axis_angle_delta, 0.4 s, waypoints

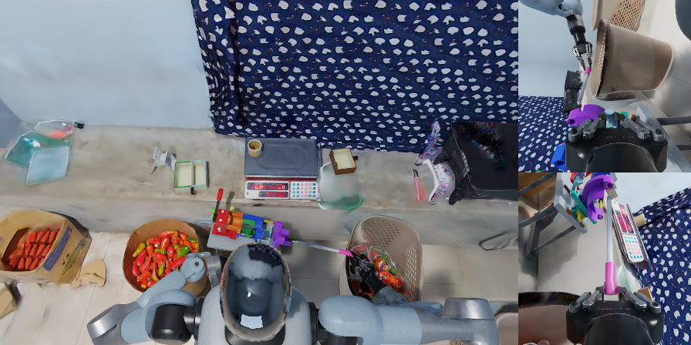R 318 -387 21, 84 47 -29, 41 -20 89, 24. L 299 -12 11, 28 -94 -22, -12 19 -97, 17. Camera -88 -12 1334, 52 2 -85, 4 -100 0

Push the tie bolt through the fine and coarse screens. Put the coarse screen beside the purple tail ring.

right position: 0.0 0.0 0.0; gripper: 0.0
left position: 1.5 -0.1 -0.1; rotation: 0.81 -0.46 -0.37 0.5; gripper: 0.0
